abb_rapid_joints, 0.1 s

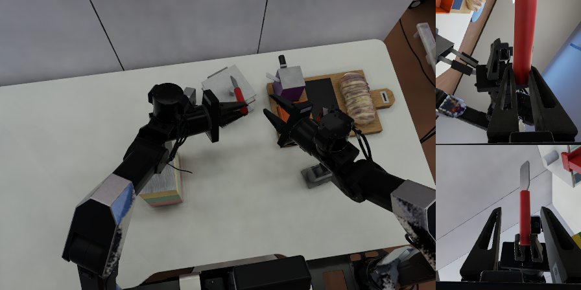R joints 29 97 -49 -35 2 119, 394 -104 196, 83 50 -26, -45 30 -84, 41. L joints -31 118 -86 -14 -44 -103, 389 -34 211, 21 -95 -21, 50 -8 86, 16. Camera 71 65 922, 32 -5 -95, -15 -99 0
T_ROB_R: MoveAbsJ [29.1,97.2,-49.4,-35.1,2.4,118.8], vmax, fine, tool0;
T_ROB_R: g_MoveTo 40.7;
T_ROB_L: MoveAbsJ [-31.1,117.8,-86.0,-14.5,-43.9,-103.4], vmax, fine, tool0;
T_ROB_L: g_MoveTo 15.9;

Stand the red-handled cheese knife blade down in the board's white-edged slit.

T_ROB_R: MoveAbsJ [30.0,98.7,-49.9,-36.3,1.9,120.5], vmax, fine, tool0;
T_ROB_R: g_MoveTo 40.4;
T_ROB_L: MoveAbsJ [-31.7,119.5,-87.0,-16.7,-44.7,-105.2], vmax, fine, tool0;
T_ROB_L: g_MoveTo 0.0;
